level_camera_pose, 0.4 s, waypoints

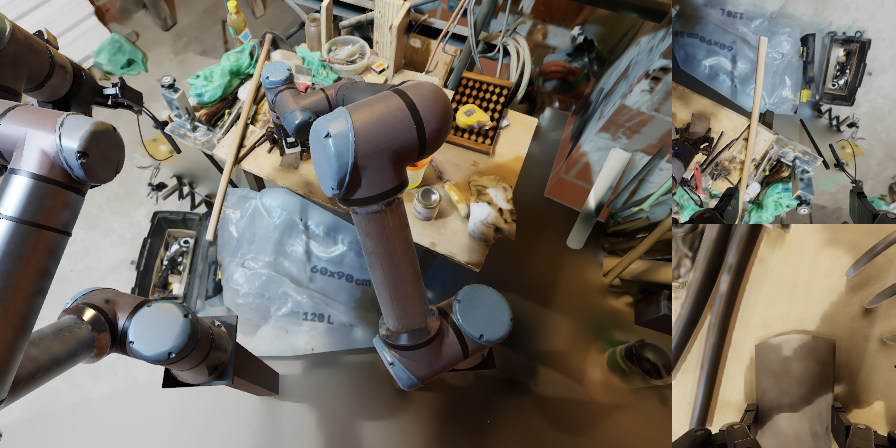R -154 950 743, 0 100 0, 96 0 -28, 60. L -429 536 528, -3 88 47, -100 -1 -6, 87. Camera 962, -2 89 46, 100 2 0
R462737436500600500596500472060 L393634382497588547400499494087

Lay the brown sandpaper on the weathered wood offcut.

R461728436500600500596500472020 L393634382497588547400499494088
